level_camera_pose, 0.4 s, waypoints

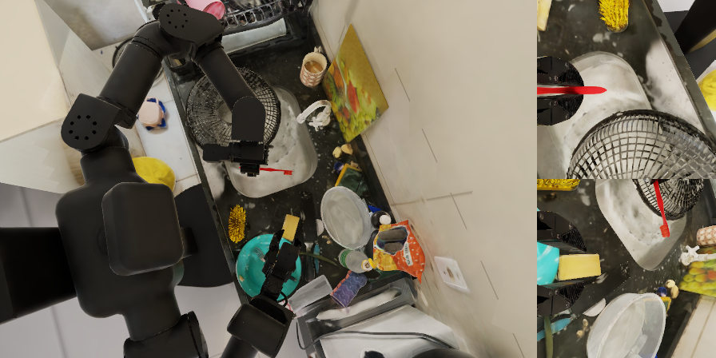R 66 1045 -30, 27 76 60, 91 1 -42, 40. L -47 1044 193, 1 100 0, 8 0 100, 10. Camera 1158, 0 99 15, 100 0 0
R516761243527576560591501458040 L488761298501600500508500600010

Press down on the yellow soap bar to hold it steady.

R517758243528574561591500458050 L471760324501600500463500593000
